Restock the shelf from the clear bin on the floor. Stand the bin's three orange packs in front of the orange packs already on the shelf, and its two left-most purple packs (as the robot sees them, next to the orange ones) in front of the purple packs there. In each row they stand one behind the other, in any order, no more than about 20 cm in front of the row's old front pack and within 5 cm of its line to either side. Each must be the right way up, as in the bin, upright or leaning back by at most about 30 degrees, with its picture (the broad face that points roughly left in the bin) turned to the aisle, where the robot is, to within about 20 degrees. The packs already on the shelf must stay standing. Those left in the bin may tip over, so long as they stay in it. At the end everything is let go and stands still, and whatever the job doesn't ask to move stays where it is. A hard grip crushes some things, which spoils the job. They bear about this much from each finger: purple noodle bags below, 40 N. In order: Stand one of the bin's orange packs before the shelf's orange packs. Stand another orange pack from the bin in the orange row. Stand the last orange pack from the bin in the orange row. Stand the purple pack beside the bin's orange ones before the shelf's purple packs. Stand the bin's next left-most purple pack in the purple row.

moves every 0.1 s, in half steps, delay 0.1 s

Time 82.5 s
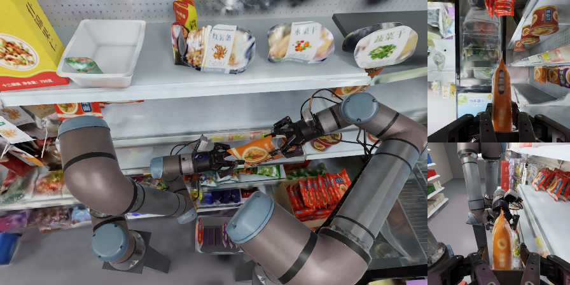C559 R546670346425566489486501599061 L529685343599495514486500599036

R443452492519500376500
R430472491521500373500
R421488491524502372500
R424518493523502394500
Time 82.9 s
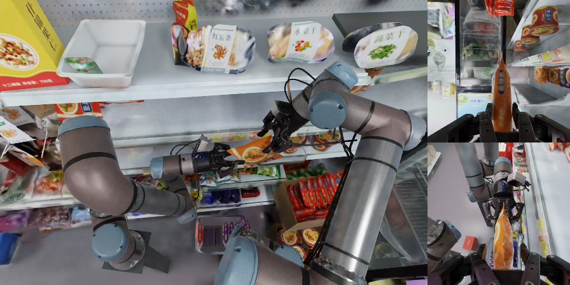C559 R539666344468594492484503599061 L529685343599495514486500599036

R428546495521502416500
R446556498516502445490
R464558499511502467490
R479538498507500483460
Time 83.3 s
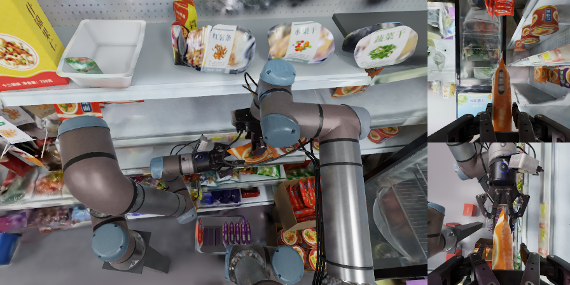C559 R531671344500600499486501599061 L529685343599495514486500599036

R489518499503500490460
R495506497502500496460
R496500498501500498460
R498500499501500498460
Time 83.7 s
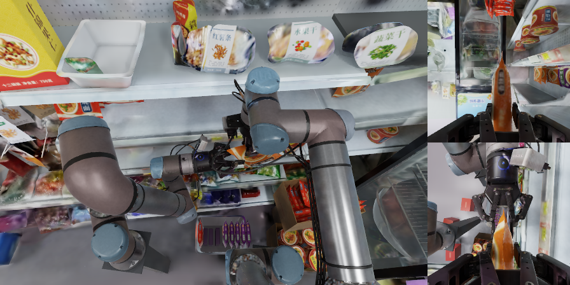C559 R530673343504600500486500599038 L529685344599495514486500599035

R498500499501500498462
R498500499500500500463
R497500501500500500463
hold
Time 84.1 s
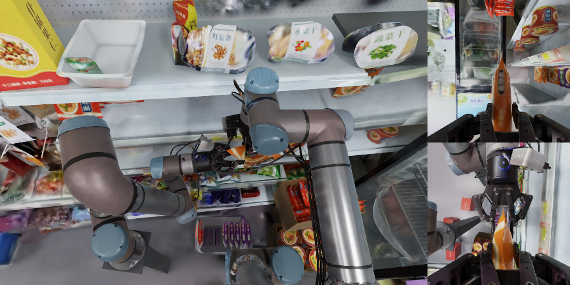C559 R530673343504600500486500599037 L529685343599495514486500599035

R500500500 L500500500500500500540
L500500500500500500540
R512504502502500496490 L489500499500500500540
R522506505501498494490 L479500498500500500540
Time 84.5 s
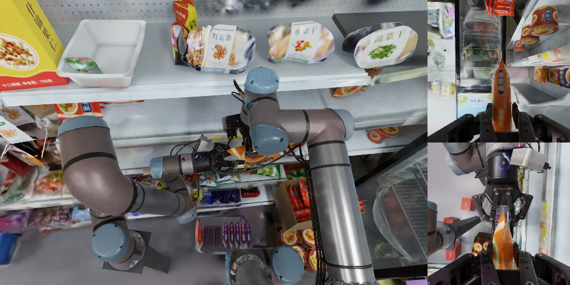C559 R530673343504600500486500599037 L529685343599495514486500599043

R553514511503496481490 L445504493500500500540
R581522514505496473490 L415506488500500500527
R626532523508494459490 L370494484499498502512
R661540530511492447490 L335482481500496504512
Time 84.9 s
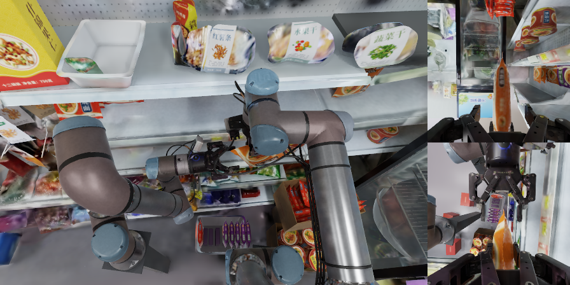C559 R537675345512599502484500599037 L522685342599495514486500599082

R695544539513488434490 L323452482497492510505
R715544548516486424490 L321428485497490514500
R729540556520486417490 L336412488495488518500
R736536559522484412490 L348402491496486520500
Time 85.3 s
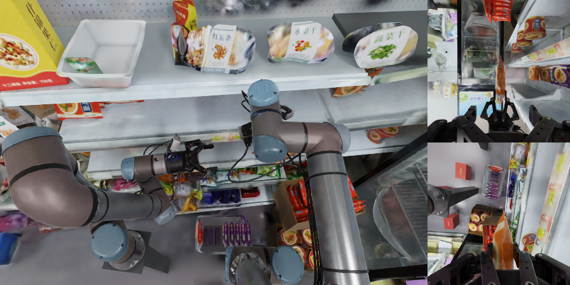C559 R560681350538592509479499598037 L501678341598499517483500599087

R728532557524486413490 L361400493496486520500
R718528554523486415490 L368398492496484520500
R699524548521488423490 L383406494495486518500
R681522543518490428490 L395414493496488516500
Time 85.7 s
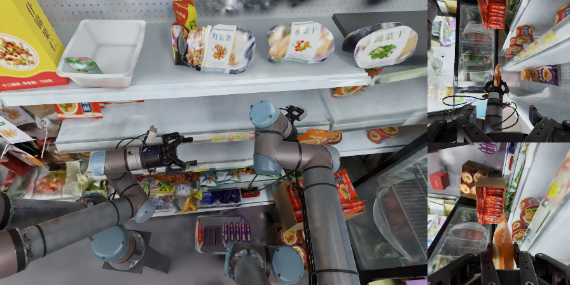C559 R587685359567571522472497596037 L485666340597507523477500597087

R671520545516492436490 L419432495497490514500
R667518549515494442490 L437448495497492510500
R674516569511498454490 L460466499498494508500
R684514588508502464490 L476480498
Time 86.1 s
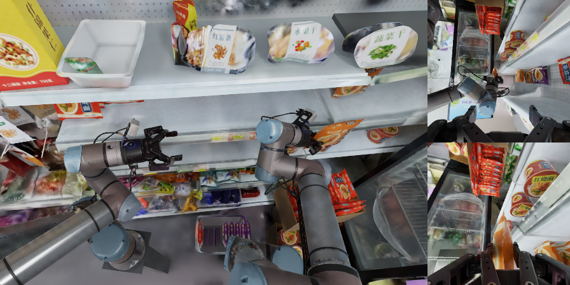C559 R608687366581550529467499595037 L475658339595513527473500596087

R690512612504506475490 L487488500
R694510630503508486490 L493494501
R691506647502508492490 L497498501
R688506656500508496490
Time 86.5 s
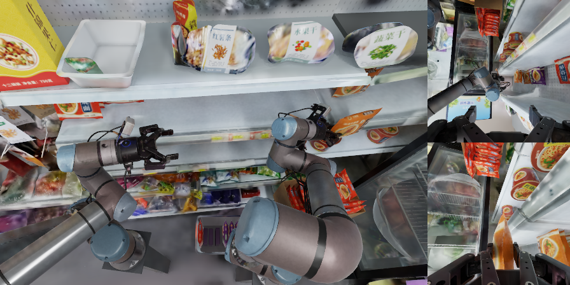C559 R631688380587542528470500595037 L474657339595514528472500596087

R667508666501508498490
R648510673501508498490
R608516674501506498490
R573520676
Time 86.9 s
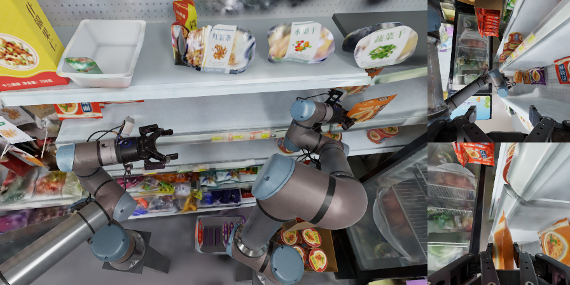C559 R650689400588541525473500596037 L474657339595514528472500596087

R541522661
R514524646
R500522627
R494520613
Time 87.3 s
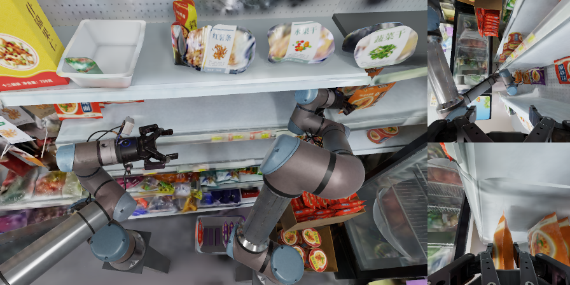C559 R655692419588541524474500596037 L474657340595514528472500596087

R491520588
R491520568
R492516544
R495510527
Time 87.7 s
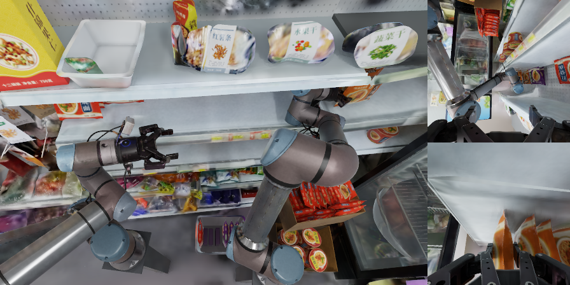C559 R655694429588541524474500596037 L474657340595514528472500596087

R497506514
R498502508
R498502504
hold
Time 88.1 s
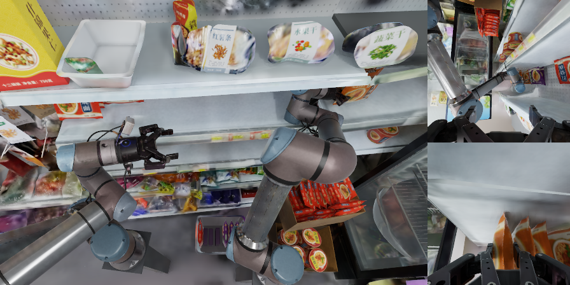C559 R654695431588541524474500596037 L474657340595514528472500596087

hold
R496500500500500500514
R496498500500500500514
R496498498500500500514
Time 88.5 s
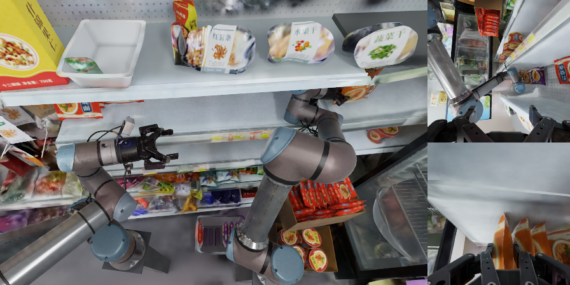C559 R654695431588541524474500596037 L474657339595514528472500596087

R495498497500500500514
R487498495500500500513
R477498492
R451496485
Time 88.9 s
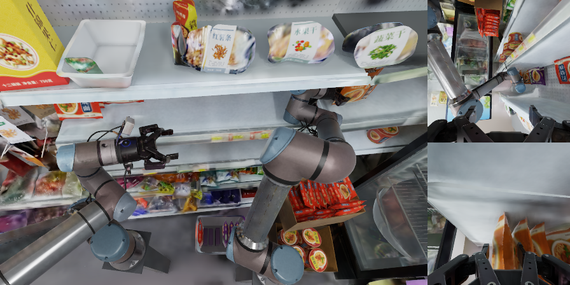C559 R653695431588541524474500596050 L474657339595514528472500596087

R426494478
R404494467
R388492455
R382488432
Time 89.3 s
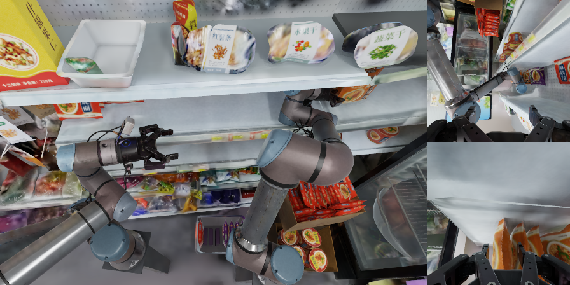C559 R644695429588541524474500596050 L474657339595514528472500596087

R379486409
R380484374
R380484344
R381486317
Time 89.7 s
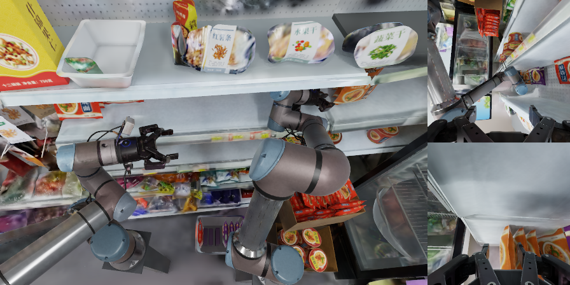C559 R629693417588541524474500596050 L474657339595514528472500596087

R382488302
R387492300
R391494302
R405496323
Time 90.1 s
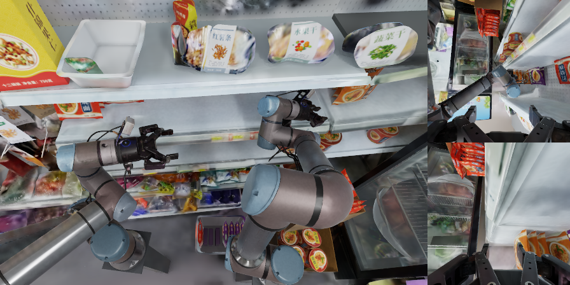C559 R615692394588541524474500596050 L474657339595514528472500596087

R416496343
R438498380
R454498409
R472500442
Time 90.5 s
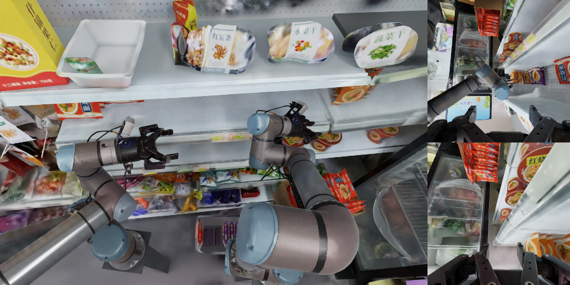C559 R605691377588540524474500596050 L474657339595514528472500596087

R482500465
R492500482
R496500491
R498500495
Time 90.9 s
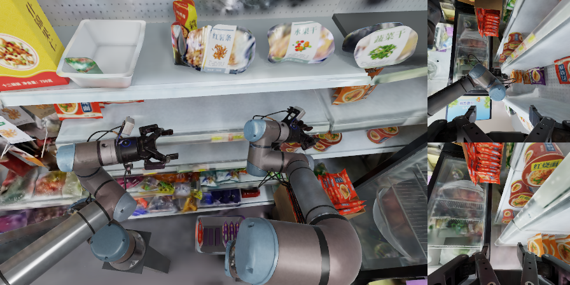C559 R603691373588540524474500596050 L474657339595514528472500596087

R500500496
hold
hold
hold
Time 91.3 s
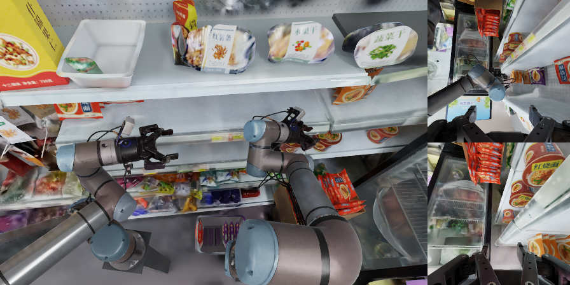C559 R603691372588540524474500596050 L474657339595514528472500596087

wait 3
R496502498499502502500
R491506495500504504500
R479512489500508509500
R467516482501512512500
R446526469500520521500
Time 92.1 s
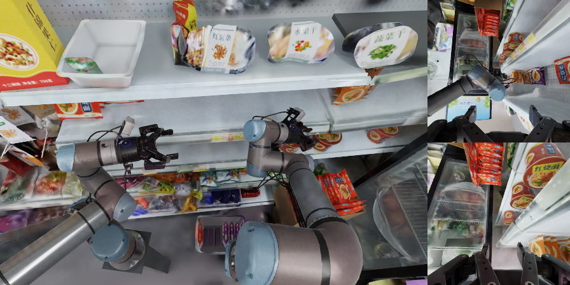C559 R602692371588543522476500597050 L474657339595514528472500596087

R430536457500526525500
R406548442499536536500
R386560429498544542500
R360586418499552552500
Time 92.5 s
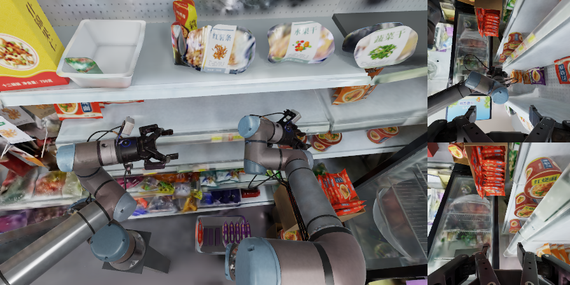C559 R593698367584554512487498599050 L474657339595514528472500596087

R341606407501560557500
R334636408504562559500
R333660414510562558500
R339684429512560554500
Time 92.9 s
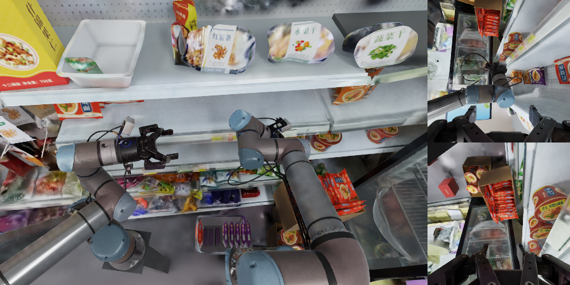C559 R575712356569572495511496599050 L474657339595514528472500596087

R346698440516556550500
R352710450518554546500
R357716457519552544500
R360720461522550544500
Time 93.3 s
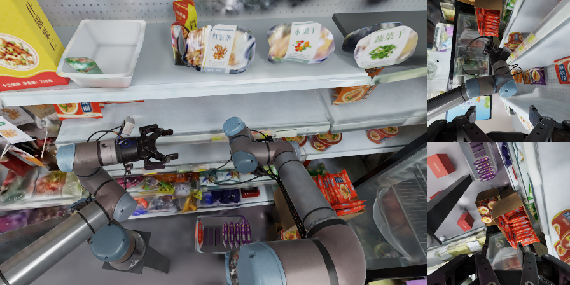C559 R557736350550586486535494593050 L474657339595514528472500596087

R363720463522550544500
R363722463523550542500
R365722463523550542500
R366722462522548539500
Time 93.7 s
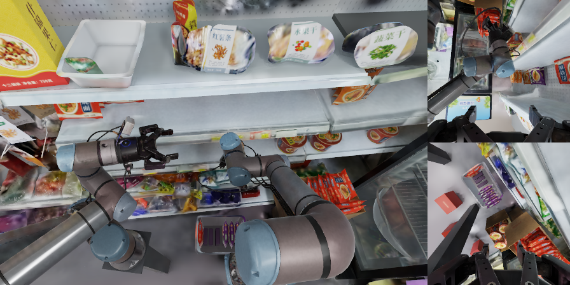C559 R540762346531594487555494583050 L474657339595514528472500596087

R370724459520548538500
R378724452520548534500
R387726444518548530500
R400728432516548525500
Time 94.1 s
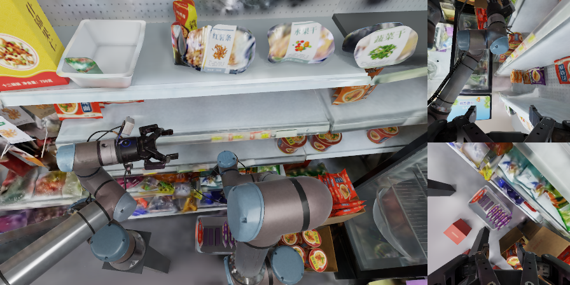C559 R525790341513599491571497570050 L474657339595514528472500596087

R411730425513548518500
R422732417511548513500
R430734410509548509500
R437734407508548507500
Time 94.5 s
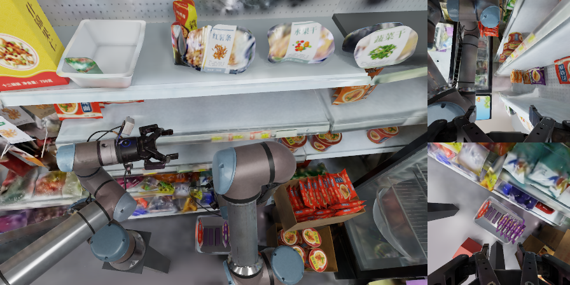C559 R514817333505600495584499554050 L474657339595514528472500596087

R440736404509548505500
R447738408507548504500
R454742412507548504500
R478746427507546504500
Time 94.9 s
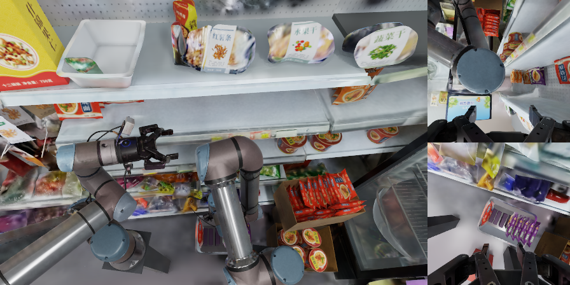C559 R507846323502600497593499536050 L474657339595514528472500596087

R500750441505546503500
R536748467504542502500
R563744489504538502500
R591736513502534501500
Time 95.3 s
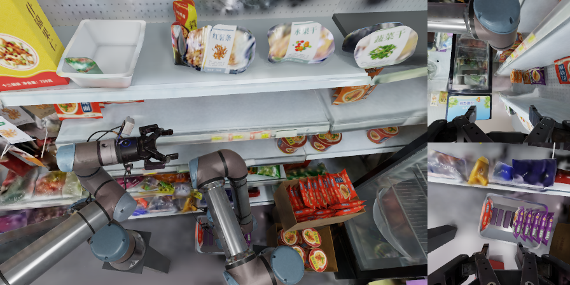C559 R508875317500600499598500518050 L474657339595514528472500596087

R610730528502532501500
R614720537500526500500
R614712541500522500500
R598688542500516500500
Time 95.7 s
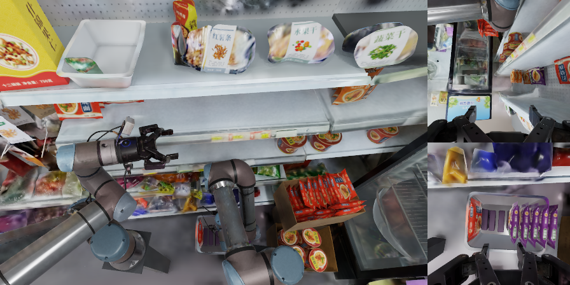C559 R521902321500600500600500506050 L474657339595514528472500596087

R582666538500510500500
R559628530500506500500
R543598521
R526562512
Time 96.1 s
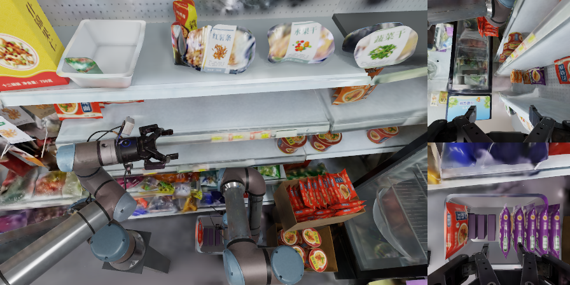C559 R530921326500600500600500502050 L474657339595514528472500596087

R515538506
R508520502
R503512499
R501506498
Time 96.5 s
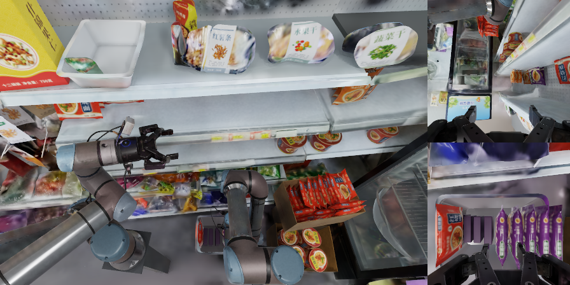C559 R532925327500600500600500502050 L474657339595514528472500596087

R501504498
hold
hold
hold
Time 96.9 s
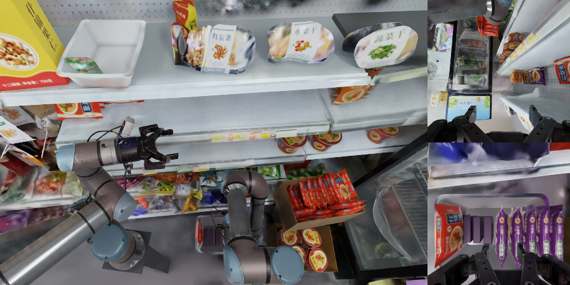C559 R532926327500600500600500501050 L474657339595514528472500596087

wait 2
R500506500
R501514503
R501538507
R501558512
R501582514
R501598514
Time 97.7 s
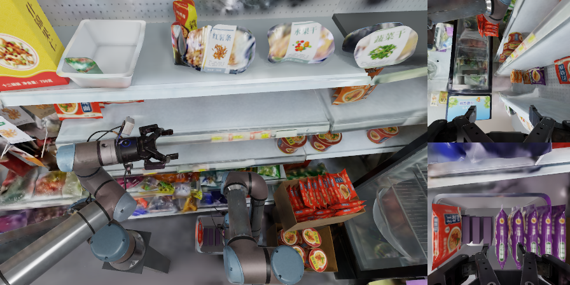C559 R532931328500600500600500501050 L474657339595514528472500596087

R501596512
R498590508
R495576504501500498500
R492566502500500496500
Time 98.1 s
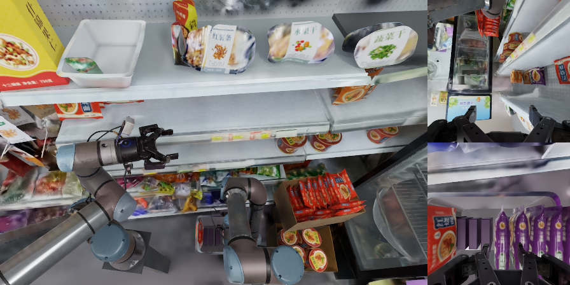C559 R532942329500600500600500501050 L474657339595514528472500596087

R491556500499500493500
R488552501501500489500
R489548499500500487500
R489546499500500484500
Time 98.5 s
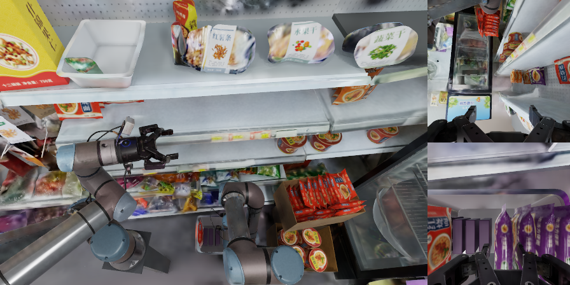C559 R531949329503600500600497501050 L474657339595514528472500596087

R491542500500500484500
R491536500501500485500
R493524501501500489460
R496514500501500494460
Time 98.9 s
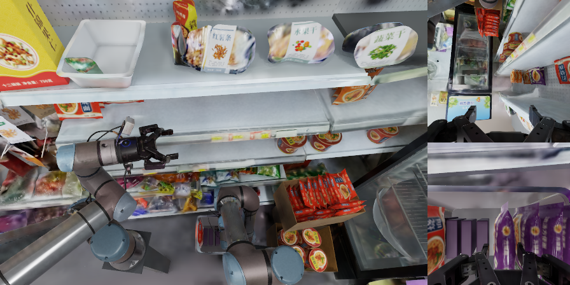C559 R530954329509600500600491501050 L474657339595514528472500596087

R497506501500500496460
R498500499
R500490500499500502460
R504480500499500506460
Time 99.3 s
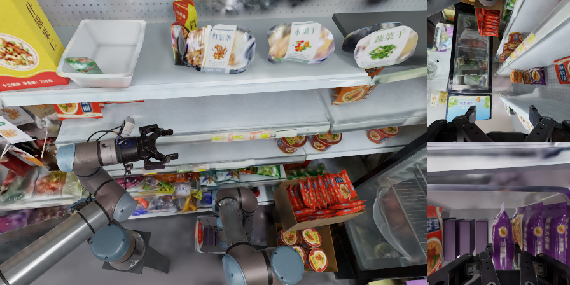C559 R529955329511599500599489501040 L474657339595514528472500596087

R507452499500500513460
R512428504500500521490
R512388495500500521490
R510358485502500517490
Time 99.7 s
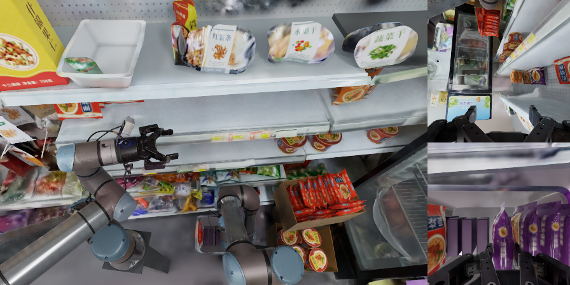C559 R531949328505600499600495501039 L474657339595514528472500596087

R509334475501500512490
R505318469501500507490
R505330469
R505344471
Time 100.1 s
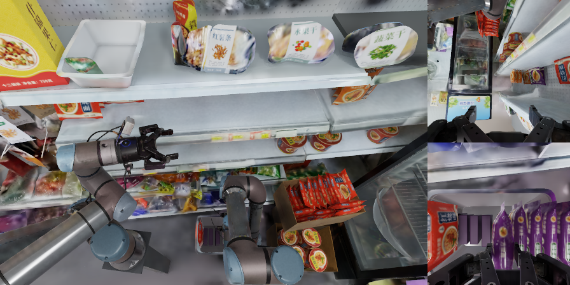C559 R532930324501600499600499501039 L474657339595514528472500596087

R502378479
R501408485
R500440491
R499464497
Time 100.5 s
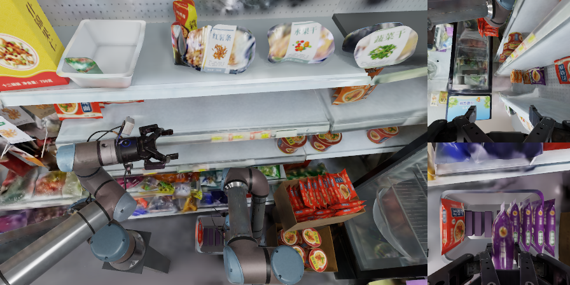C559 R532916321500600499600500501039 L474657339595514528472500596087

R500480500
R500488504
R500492504
R500494504
